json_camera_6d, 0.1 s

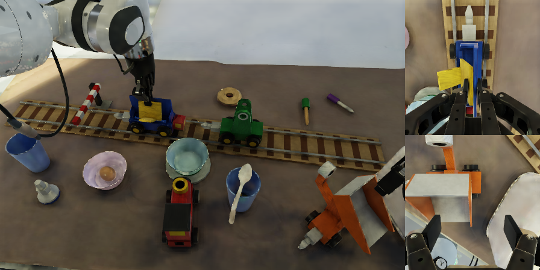R 374 90 559, 0 60 80, 83 -45 34, 76. L -159 -102 840, 2 66 75, 18 -74 64, 16. Camera 705, -3 -63 -77
{"right": {"position": [0.374, 0.090, 0.559], "rotation": [-0.559, -0.667, 0.493, 0.829, -0.446, 0.337], "gripper": 0.076}, "left": {"position": [-0.159, -0.102, 0.840], "rotation": [-0.984, -0.123, 0.131, 0.179, -0.744, 0.643], "gripper": 0.016}}

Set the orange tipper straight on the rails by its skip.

{"right": {"position": [0.374, 0.096, 0.556], "rotation": [-0.565, -0.668, 0.484, 0.825, -0.450, 0.342], "gripper": 0.076}, "left": {"position": [-0.159, -0.102, 0.840], "rotation": [-0.984, -0.122, 0.132, 0.179, -0.744, 0.643], "gripper": 0.000}}
